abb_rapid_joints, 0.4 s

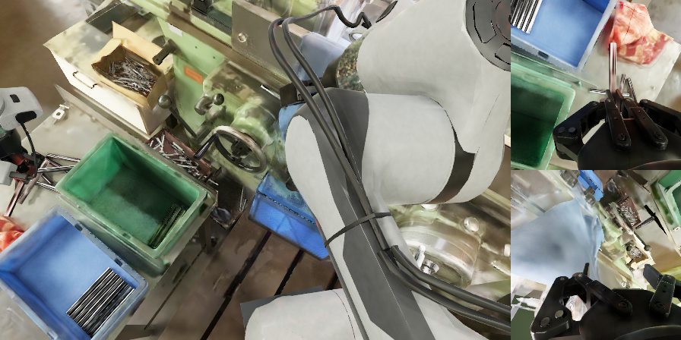R joints -4 -62 -8 -161 -2 127 -10, 350 -360 401, 48 2 -88, -1 100 2, 88. L joints -14 -2 -1 -142 4 131 1, 411 206 144, -14 11 -98, 35 93 5, 11. Camera 45 -143 848, 39 -18 -90, -21 -97 11
T_ROB_R: MoveAbsJ [-3.8,-62.5,-7.6,-160.8,-2.5,127.2,-9.6], vmax, fine, tool0;
T_ROB_R: g_MoveTo 87.6;
T_ROB_L: MoveAbsJ [-14.1,-1.5,-1.0,-142.4,3.7,131.4,1.2], vmax, fine, tool0;
T_ROB_L: g_MoveTo 10.9;

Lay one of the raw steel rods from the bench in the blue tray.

T_ROB_L: MoveAbsJ [-17.2,-14.6,-3.8,-151.8,3.7,127.4,3.4], vmax, fine, tool0;
T_ROB_L: g_MoveTo 0.0;
